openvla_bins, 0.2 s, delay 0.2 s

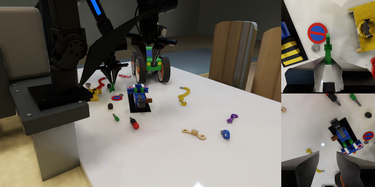R 29 -108 681, 4 78 63, -89 -26 38, 28. L -135 -54 991, 11 98 16, -96 6 29, 11. Camera 383, 0 -93 -37

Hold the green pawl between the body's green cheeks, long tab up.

123 124 147 124 126 155 87 135 126 119 111 146 114 0
